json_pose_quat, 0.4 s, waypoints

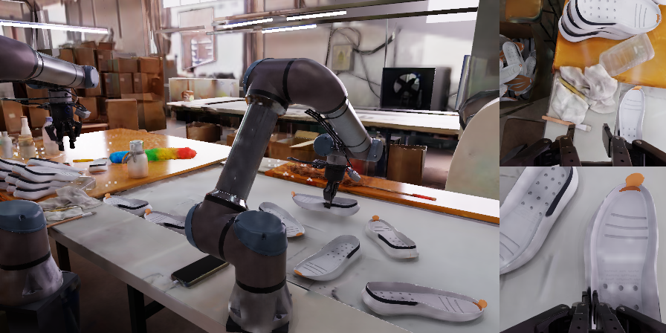R 650 -484 45, 4 12 -99, 94 -35 0, 6. L 504 522 272, 1 0 -100, 94 -35 0, 39. Camera -723 -403 572, 95 16 -27, 17 -99 0
{"right": {"position": [0.650, -0.484, 0.045], "rotation": [0.035, -0.821, -0.567, -0.052], "gripper": 0.006}, "left": {"position": [0.504, 0.522, 0.272], "rotation": [0.000, 0.822, 0.569, 0.003], "gripper": 0.039}}

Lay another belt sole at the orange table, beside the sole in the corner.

{"right": {"position": [0.654, -0.411, 0.090], "rotation": [0.033, -0.821, -0.568, -0.053], "gripper": 0.000}, "left": {"gripper": 0.040}}
